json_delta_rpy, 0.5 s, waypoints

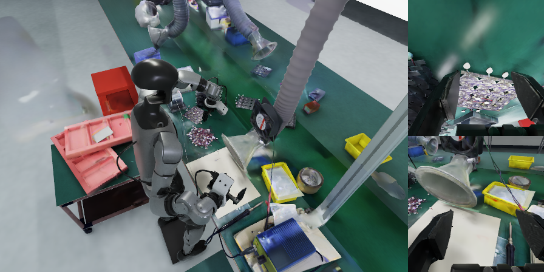R 171 -279 162, 89 39 -25, 39 -92 -3, 80. L 303 200 13, -13 13 -98, -76 -66 1, 65. Camera -109 -632 892, 28 60 -74, 90 -43 0

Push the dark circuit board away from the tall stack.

{"right": {"position": {"x": 0.0, "y": 0.2, "z": 0.1}, "rotation": {"roll": 0.1, "pitch": -0.1, "yaw": 0.1}}, "left": {"position": {"x": -5.1, "y": -2.3, "z": -4.1}, "rotation": {"roll": -0.5, "pitch": -0.9, "yaw": -0.4}, "grip": 0.83}}
